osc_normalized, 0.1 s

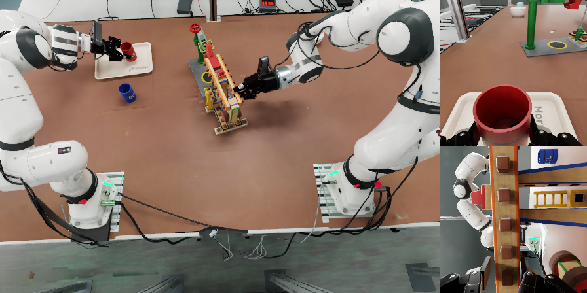R 320 -76 211, -29 96 0, -3 -1 -100, 41. L 704 436 65, 14 -86 -49, -99 -15 -1, 61. Camera -257 11 1030, 39 -1 -92, -5 -100 -1

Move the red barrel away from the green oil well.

[0.000, 0.000, 0.000, 0.000, 0.000, 0.000, 0.10, 0.002, 0.000, -0.005, 0.000, 0.000, 0.000, 0.55]
